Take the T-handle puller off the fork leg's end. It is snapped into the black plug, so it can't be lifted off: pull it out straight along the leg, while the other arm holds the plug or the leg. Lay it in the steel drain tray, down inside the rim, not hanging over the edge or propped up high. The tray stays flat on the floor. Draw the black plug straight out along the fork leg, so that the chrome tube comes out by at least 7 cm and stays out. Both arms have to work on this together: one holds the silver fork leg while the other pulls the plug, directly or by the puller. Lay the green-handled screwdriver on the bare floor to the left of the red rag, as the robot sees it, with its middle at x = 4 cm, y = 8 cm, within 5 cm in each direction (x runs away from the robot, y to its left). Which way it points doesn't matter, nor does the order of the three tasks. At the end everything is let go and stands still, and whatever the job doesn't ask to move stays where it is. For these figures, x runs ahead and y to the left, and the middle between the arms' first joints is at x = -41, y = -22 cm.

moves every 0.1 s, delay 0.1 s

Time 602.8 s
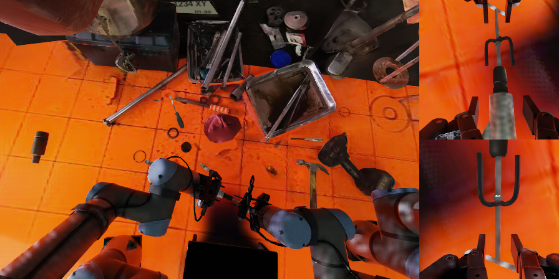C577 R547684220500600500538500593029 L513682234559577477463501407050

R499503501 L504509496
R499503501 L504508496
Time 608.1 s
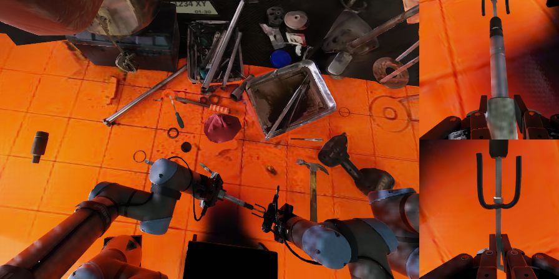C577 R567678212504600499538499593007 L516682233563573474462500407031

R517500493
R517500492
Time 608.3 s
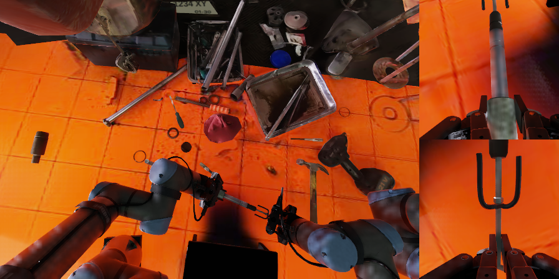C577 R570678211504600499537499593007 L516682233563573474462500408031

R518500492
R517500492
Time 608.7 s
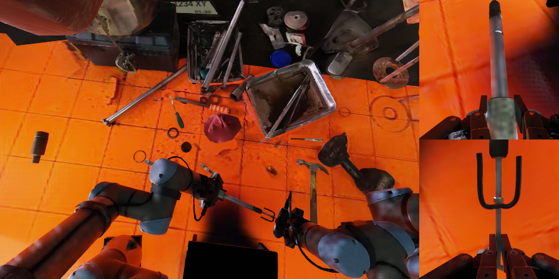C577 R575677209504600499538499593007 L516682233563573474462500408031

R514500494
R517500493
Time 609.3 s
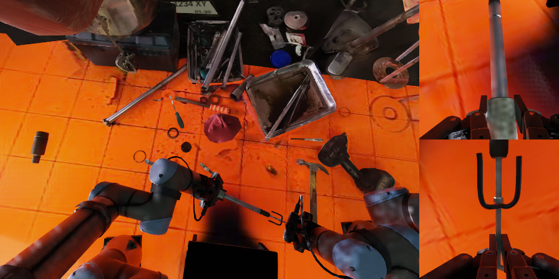C577 R582677206504600499538499593007 L516682233563573474462500407031

R513500495
R514501494
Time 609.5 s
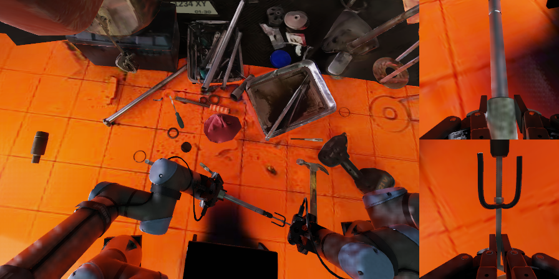C577 R585676205504600499538500593007 L516682233563573474462500407031

R513501495
R516500493
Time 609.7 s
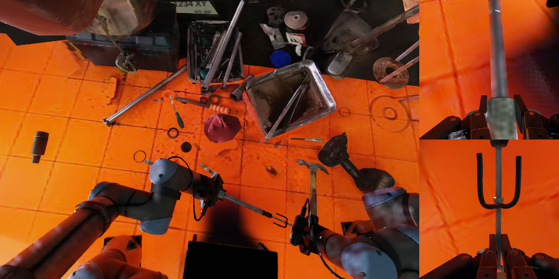C577 R587676204504600499537499593007 L516682233563573474462500407031

R515500494
R514500494
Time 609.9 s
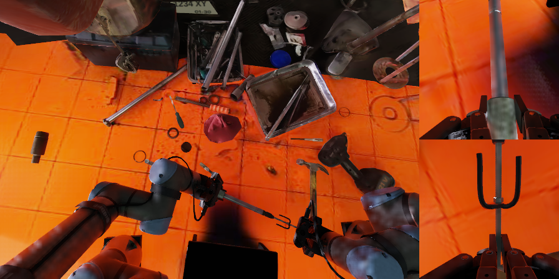C577 R589676203504600499537499593007 L516682233563573474462500407031

R513500495
R512500496
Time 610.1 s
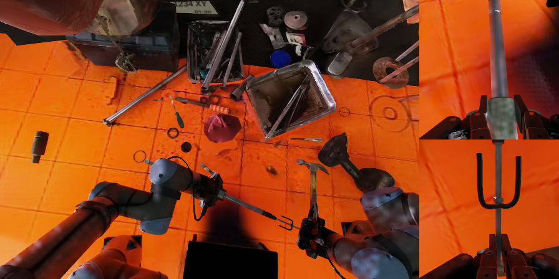C577 R592676202504600499537499593007 L516682233563573474462500407031

R510500496
R509500496
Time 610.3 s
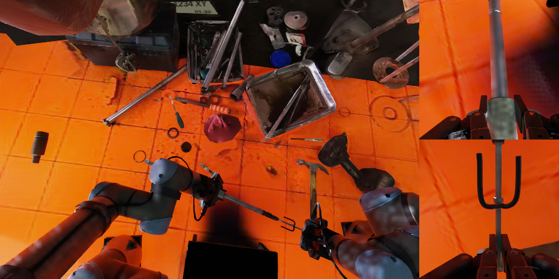C577 R593676201504600499537500593007 L516682233563573474462500407031

R509501496
R508501497
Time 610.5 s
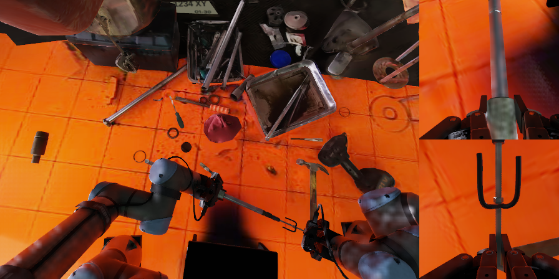C577 R595676201504600499537500593007 L516682233563573474462500407031

R507495498
R505489499
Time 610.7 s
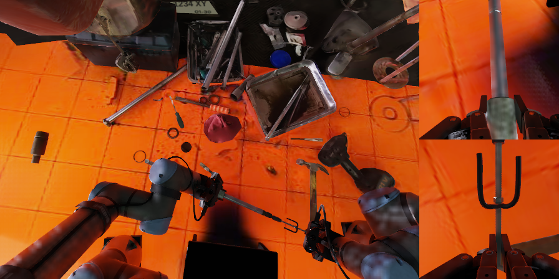C577 R596676200504600499537499593007 L516682233563573474462500407031

R504484498
R503487498
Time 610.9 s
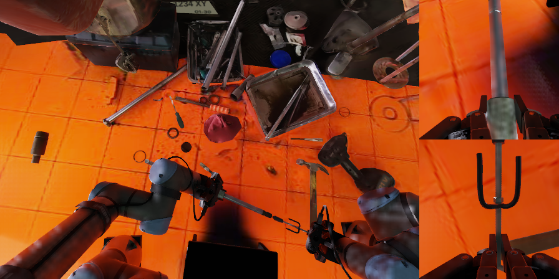C577 R597673200504600499537499593007 L516682233563573474462500407031

R502493498
R501498500
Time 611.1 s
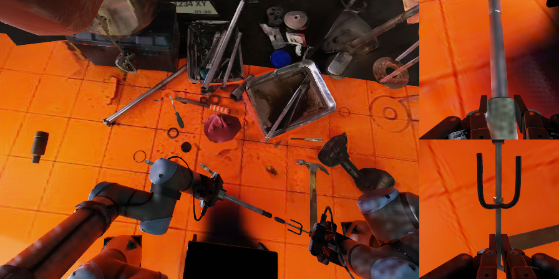C577 R597671200504600499537499593007 L516682233563573474462500407031

hold
hold
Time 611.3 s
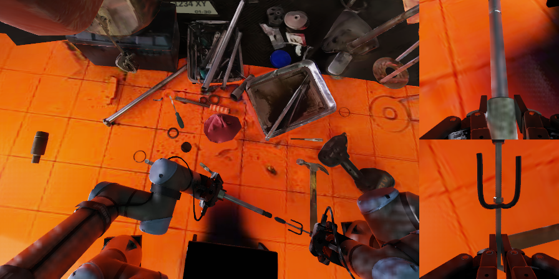C577 R597671200505600499538499593007 L516682233563573474462500407031

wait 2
L500506499500500501490
L500512499501499502490
L500513499
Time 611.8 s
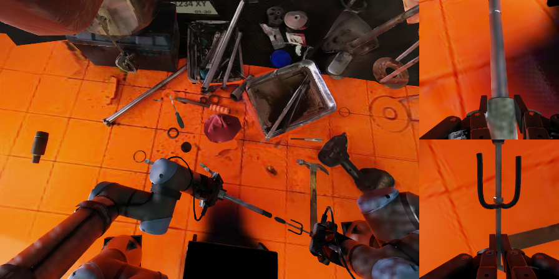C577 R597671200505600499538499593007 L516683233563574475462500407031

L499509498501500503490
L499505498501500503490
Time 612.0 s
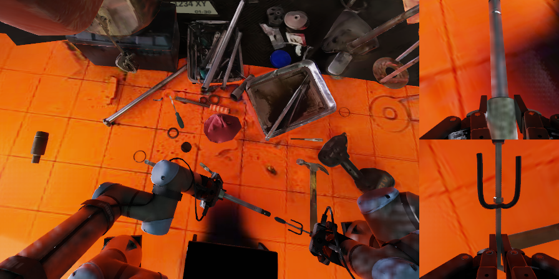C577 R597671200505600499537499593007 L516685233562575476463501407031

L500503499500500503520
L500501500500500501520
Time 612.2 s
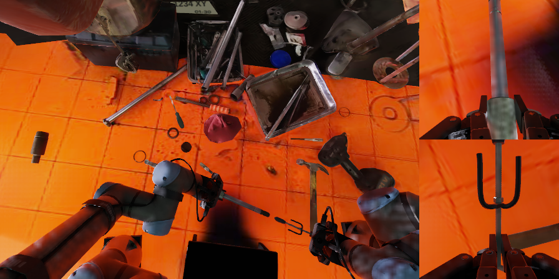C577 R597671200505600499537499593007 L516686233560576476463500407031

L500501499499500500520
L500501499500500500514
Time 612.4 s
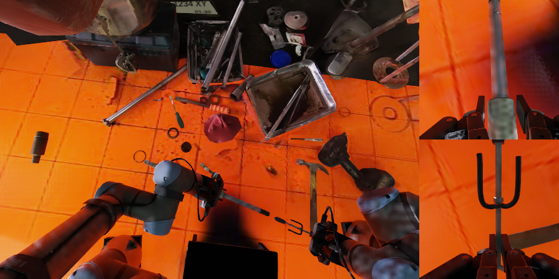C577 R597671200505600499537499593007 L516686233560577476463500407042

hold
hold
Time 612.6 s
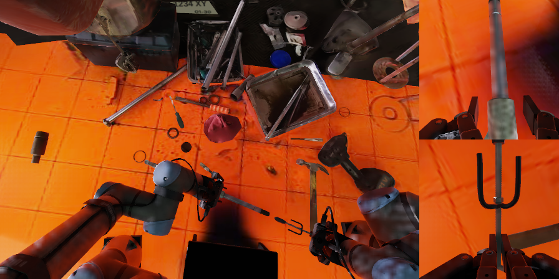C577 R597671200505600499537499593007 L516686233560576476463500407051

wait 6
L499494500501500503500
L498488501503500507500
